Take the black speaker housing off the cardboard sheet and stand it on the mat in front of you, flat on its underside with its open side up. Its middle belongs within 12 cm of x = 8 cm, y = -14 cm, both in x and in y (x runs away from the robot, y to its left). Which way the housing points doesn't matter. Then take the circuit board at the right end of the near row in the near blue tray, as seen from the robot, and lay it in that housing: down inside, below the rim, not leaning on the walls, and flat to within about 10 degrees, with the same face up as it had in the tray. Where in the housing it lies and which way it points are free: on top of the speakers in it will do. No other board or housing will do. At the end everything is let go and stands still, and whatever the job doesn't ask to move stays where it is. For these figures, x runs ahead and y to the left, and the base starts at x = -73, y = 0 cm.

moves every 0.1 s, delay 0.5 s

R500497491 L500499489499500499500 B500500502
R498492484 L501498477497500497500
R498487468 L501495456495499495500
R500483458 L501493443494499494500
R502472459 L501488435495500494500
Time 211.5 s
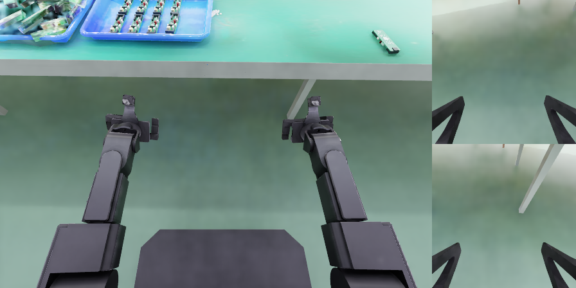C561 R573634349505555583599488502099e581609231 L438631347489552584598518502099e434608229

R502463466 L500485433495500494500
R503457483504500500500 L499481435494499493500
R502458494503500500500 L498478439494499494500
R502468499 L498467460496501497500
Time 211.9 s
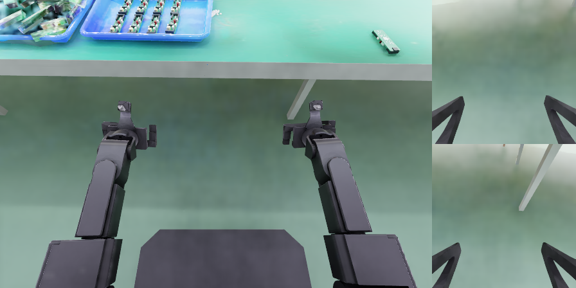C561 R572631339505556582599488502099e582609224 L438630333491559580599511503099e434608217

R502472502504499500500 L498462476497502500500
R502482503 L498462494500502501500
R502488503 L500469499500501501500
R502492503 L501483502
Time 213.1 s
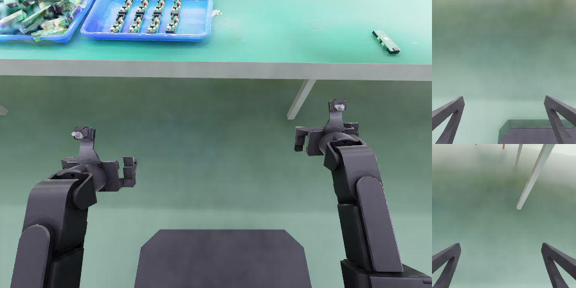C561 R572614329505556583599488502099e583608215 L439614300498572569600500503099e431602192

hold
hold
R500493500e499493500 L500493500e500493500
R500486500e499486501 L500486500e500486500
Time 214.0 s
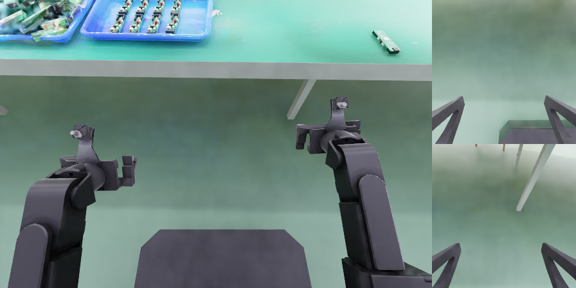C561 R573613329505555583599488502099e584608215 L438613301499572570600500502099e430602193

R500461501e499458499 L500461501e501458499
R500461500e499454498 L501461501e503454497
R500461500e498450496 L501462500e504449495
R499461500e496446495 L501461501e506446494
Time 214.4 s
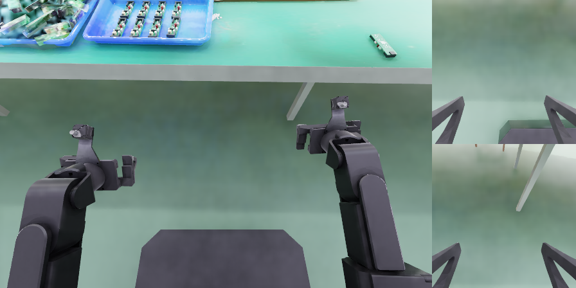C561 R572613329505555583599488502099e584608215 L439612301499572570600500502099e430602193

R498461501e495442494 L501462500e507441492
R498461501e494439492 L501462501e509437490
R498462500e494435491 L501462500e510433489
R498468500e493438489 L501468501e512437487
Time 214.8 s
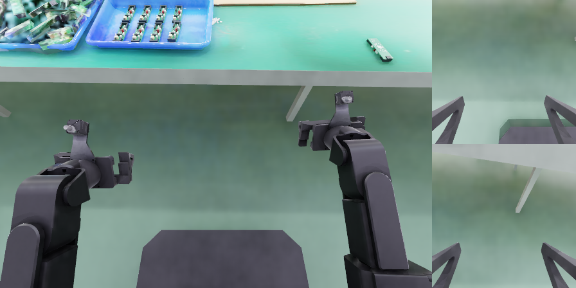C561 R573608329505555583599488502099e585608217 L438608301498572570600500502099e429602195

R498476500e492441487 L502475500e513439485
R497474500e491437487 L501474499e514436484
R498478499e491440487 L501478498e514439484
R497473499e491436487 L501473499e514435484
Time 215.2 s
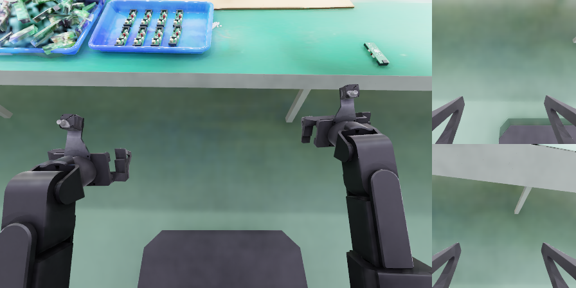C561 R573604329505555583599488502099e586608218 L438604301498572570600500502099e427602196

R498477499e491439487 L501477498e514438484
R497472500e491435487 L501472500e514434484
R498476499e491438487 L501476499e514437484
R497478500e491441487 L501478500e514440484
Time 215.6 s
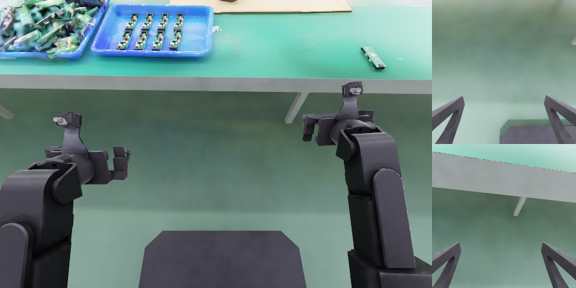C561 R573603330505554584599488502099e586608219 L438603301498571570600500502099e427602197

R498475500e491437487 L501475499e514435484
R498478499e491440487 L501478498e514439484
R497474499e491436487 L501473499e514434484
R498477499e491439487 L501477498e514437484
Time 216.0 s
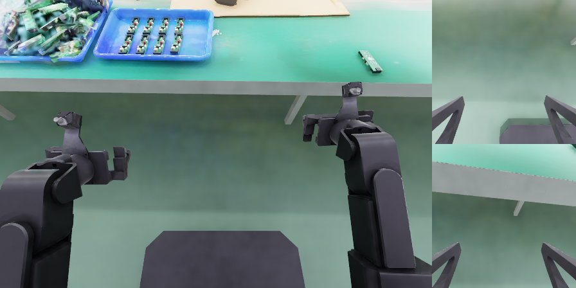C561 R573603330505555584599488502099e586608219 L438603301498572570600500502099e427602197

R497473499e491435487 L501473499e514433484
R498476499e491438487 L501476499e514437484
R497479500e491441487 L501478500e514439484
R497475500e491437487 L501475499e514435484
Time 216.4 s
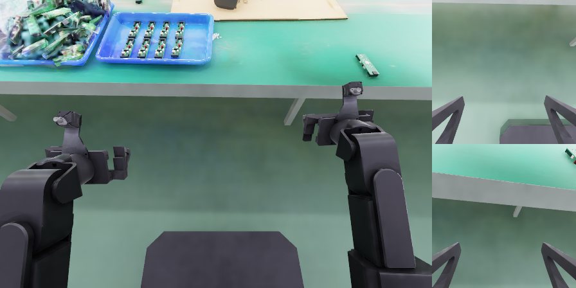C561 R573603330505554584599488502099e586608219 L438603301499571570600500502099e427602197

R498478498e491440487 L501477498e514438484
R497474499e491436487 L501473499e514434484
R498478499e491439487 L501477498e514438484
R497473499e491435487 L501473499e514434484
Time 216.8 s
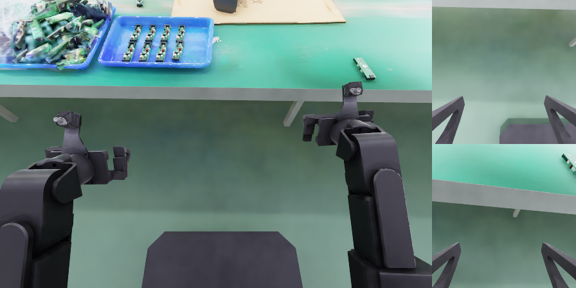C561 R573603330505554584599488501099e586608219 L438603301498571570600500502099e427602197

R497477499e491438487 L501476499e514436484
R497479500e491441487 L501479500e514439484
R497475499e490437487 L501475499e514436484
R497478498e491440487 L501478498e514439484
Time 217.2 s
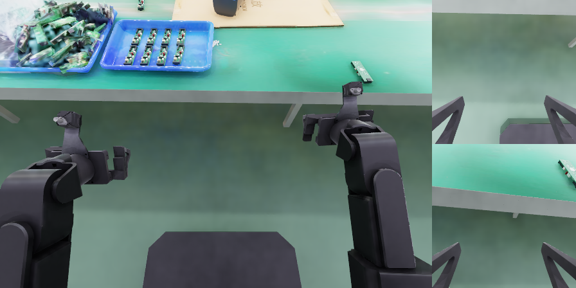C561 R573603330505554584599488502099e586608219 L438603301498571570600500502099e427602197

R497474499e491436487 L501473499e514434484
R498478499e491439487 L501477498e514437484
R497473500e490435487 L501472499e514433484
R498477499e491438487 L501476499e514437484
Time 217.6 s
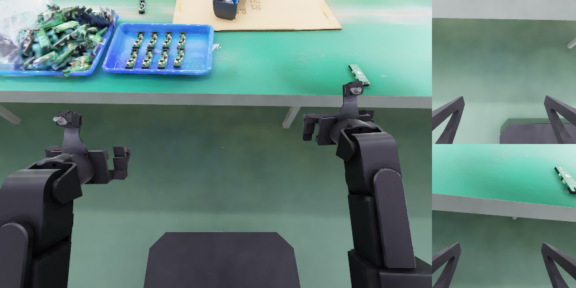C561 R573603330505554584599488501099e586608219 L438603301499571571600500502099e427602197

R497479500e491441486 L501479500e514440484
R497475499e491437486 L501475499e514435484
R497478498e491440487 L501478498e514439484
R497474499e491436486 L501473499e514435484
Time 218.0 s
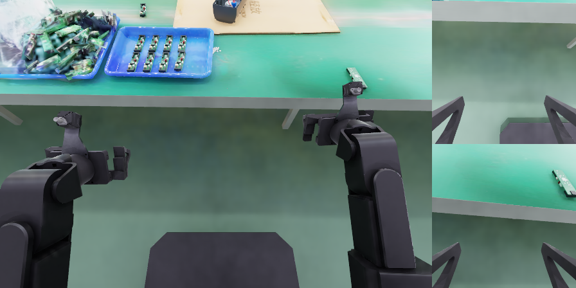C561 R573603330505555584599488501099e586608219 L438603301498571570600500502099e427602197

R497478499e491439487 L501477498e514438484
R497473499e491435486 L501473499e514434484
R497477499e491438486 L501476499e514436484
R497479500e490441486 L501479500e514440484
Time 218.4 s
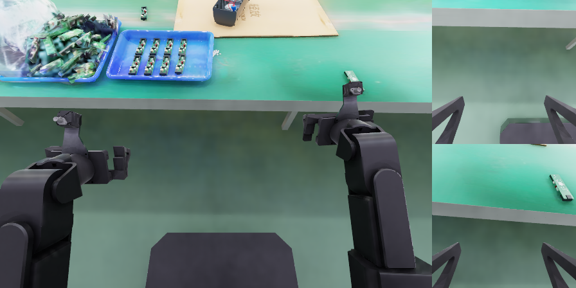C561 R573603330505554584599488501099e586608219 L438603301499571571600500502099e427602197

R497476499e491437486 L501475499e514436484
R498479498e491440487 L501478498e514438484
R497474499e491436487 L501473499e514434484
R498478499e491439487 L501477498e514438484
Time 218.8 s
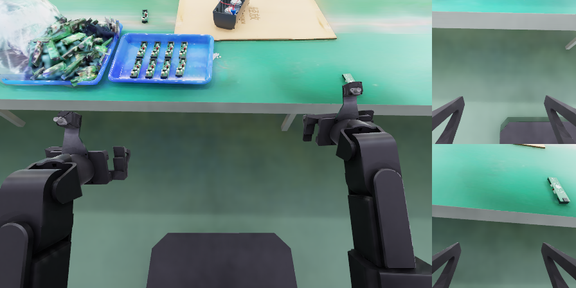C561 R573603330505554584599488501099e586608219 L438603301499571570600500502099e427602197

R497474499e490435486 L501473499e514434484
R498477499e491438486 L501476499e514437484
R498479500e491441486 L501479500e514440484
R498476499e491437486 L501475499e514436484
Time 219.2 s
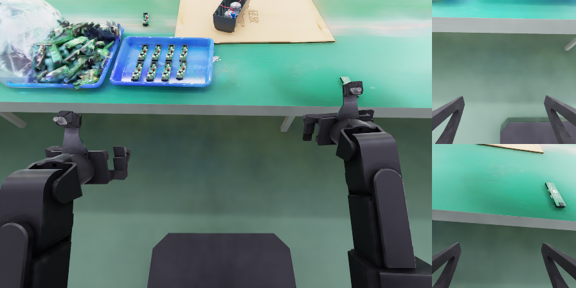C561 R573603330505554584599488502099e586608219 L438603301499571570600500502099e427602197

R498478499e491440487 L501478498e514439484
R497474499e491436487 L501474499e514435484
R498478499e491439487 L501477498e514438484
R497473499e490435486 L501473499e514434484
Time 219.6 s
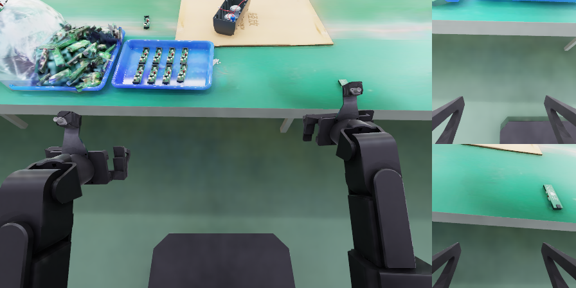C561 R573603330505554584599488502099e586608219 L438603301499571570600500502099e427602197

R498477499e491438486 L501477499e514437484
R498479500e491441486 L501479500e514439484
R498475500e491437486 L501475499e514435484
R497479499e491440487 L501478498e514438484
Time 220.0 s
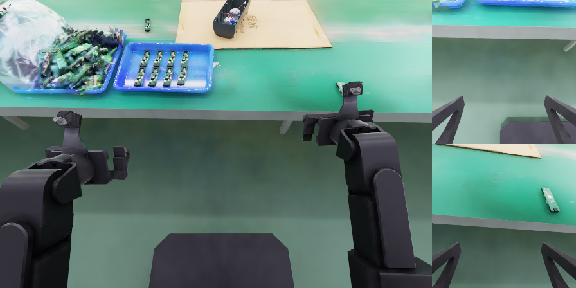C561 R573603330505554584599488502099e586608219 L438603301499571570600500502099e427602197

R497474499e491436486 L501473499e514434484
R498477499e491439487 L501477498e514437484
R497473499e490435486 L501473499e514433484
R498477499e490438486 L501476499e514436484
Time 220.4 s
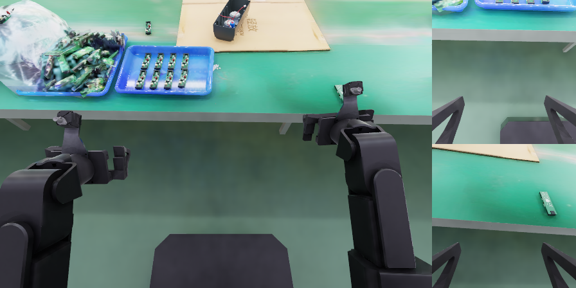C561 R573603330505554584599488502099e586608219 L438603301499571571600500502099e427602197

R498479500e491441486 L501479500e514440484
R497476500e491437487 L501475499e514435484
R497479499e490440487 L501478498e514439484
R497474499e490436486 L501474499e514434484
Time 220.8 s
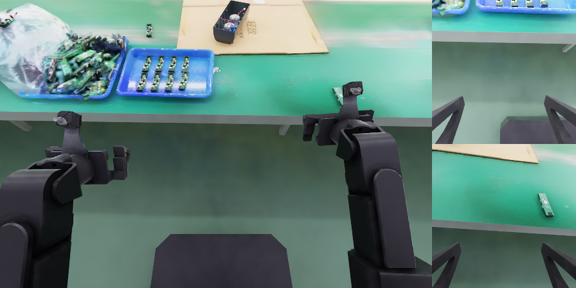C561 R573603330505555584599488502099e586608219 L438603301499571570600500502099e427602197

R498477499e491439487 L501477498e514438484
R498473499e490435486 L501473499e514434484
R498477499e491438487 L501476499e514437484
R497479500e491441486 L501479499e514440484
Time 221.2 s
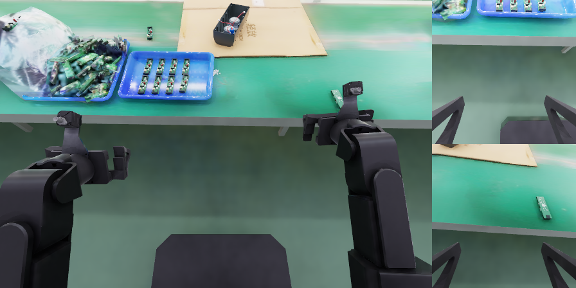C561 R573603330505554584599488502099e586608219 L438603301499571571600500502099e427602197

R497476499e490437486 L501475499e514436484
R498479499e491440487 L501478498e514439484
R498478499e491439486 L501477499e514438484
R498481499e491442487 L501481498e514441484
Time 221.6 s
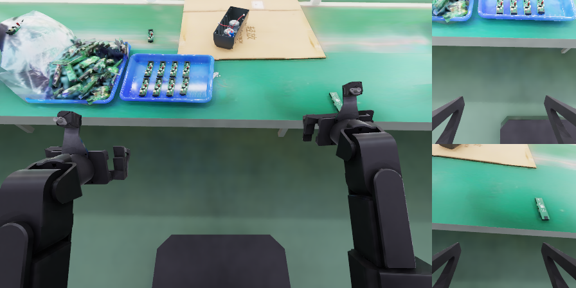C561 R573603330505554584599488502099e586608219 L438603301499571570600500502099e427602197

R498484499e491445487 L501483498e514443484
R498487498e491448487 L501486497e514447484
R498490497497500500500e491451487 L500489497e513450485
R497490497497500500500e491454488 L501490496497499500500e513452485
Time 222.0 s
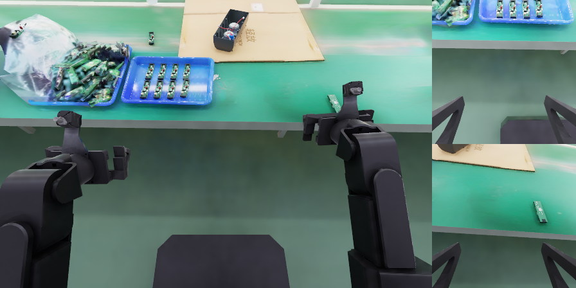C561 R573603330505554584599488502099e586608219 L438603301499571571600500502099e427602197

R497492496497500501500e491457488 L501491494496499500500e513455485
R498491496e492460488 L503489495e512459487
R497490496e492463490 L502486498e509462490
R497486498e492466493 L500485499e507464492
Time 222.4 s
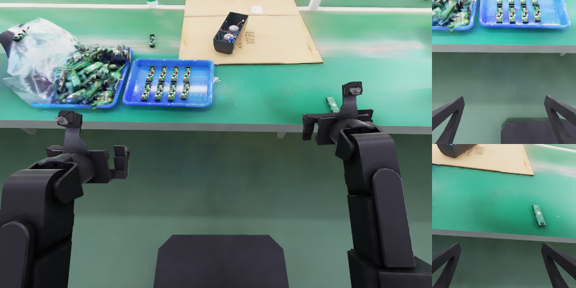C561 R573603331505552585599488502099e586608219 L438603302499570572600501501099e427602197

R498484499e493469494 L501484499e506467493
R499484499e496471495 L501484499e505470494
R500485499e497474497 L501484500e503473495
R500484500e498477498 L500484500e502476497
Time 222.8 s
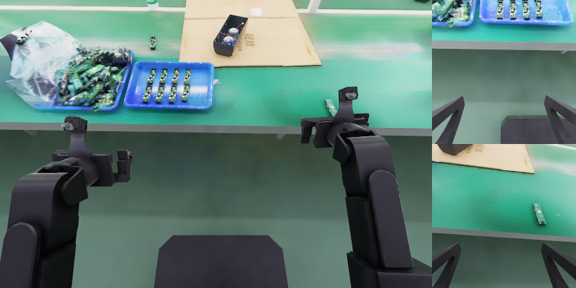C561 R573607330505554584599488502099e586608217 L438608301498571570600500502099e428602195

R500483500e498480499 L500483500e502479498
R500484500e499483500 L500484500e501482498
R500486500e500486500 L500487500e501485498
R501489500e500488500 L500490500e501488498
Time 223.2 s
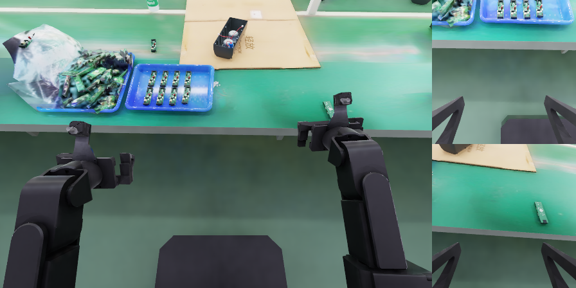C561 R572611330504555584599489502099e584608216 L438611301498572570600501502099e430602194

R500492500 L500493500
R501495500 L500496500
R501498500 L500498501
hold
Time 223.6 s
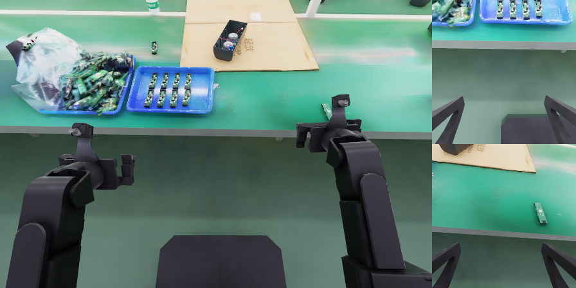C561 R572612330504555584599489502099e584608216 L438612301498572569600501502099e430602193

hold
hold
hold
B505498500
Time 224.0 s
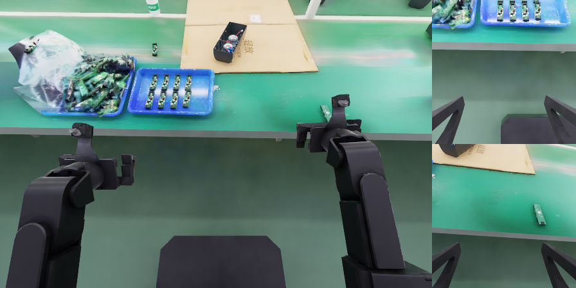C561 R572612330504555584599489502099e584608216 L438612301498572569600501502099e430602193

B509496500
B514494500
B517493500
B519492500
B519492500
B519492500
B519492500
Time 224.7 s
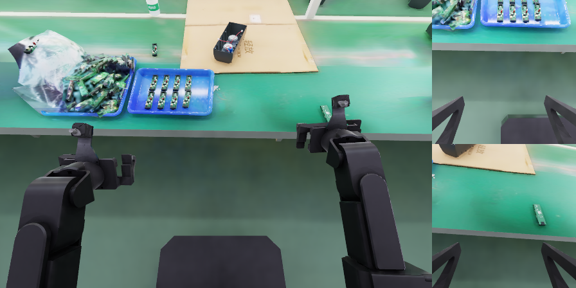C561 R572612330504555584599489503099e584608216 L438612301498572570600501502099e430602194

B519493500
B519493500
B519493500
B519492500
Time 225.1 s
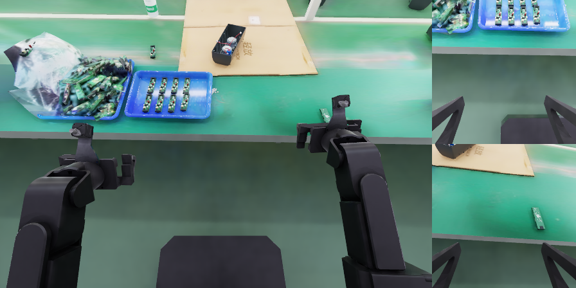C561 R572612330504555584599489502099e584608216 L438612301498572570600501502099e430602193

B519492500
B519492500
B519492500
B519492500
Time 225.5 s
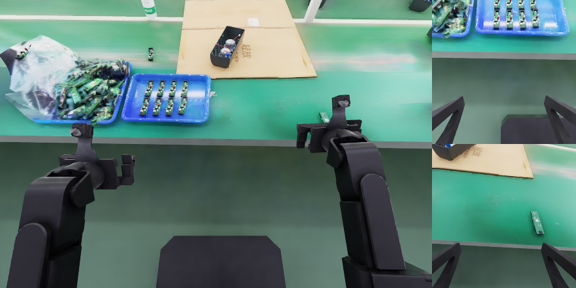C561 R573612330504555584599489502099e584608216 L438612301498572570600501502099e430602193

B519492500
B519492500
B519492500
B519492500
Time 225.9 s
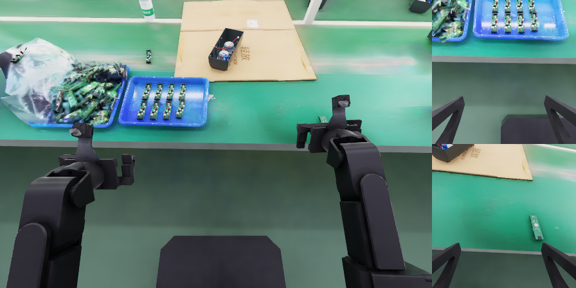C561 R573612330504555584599489502099e584608216 L438612301498572570600501502099e430602193

B519493500
B519493500
B519493500
B519492500
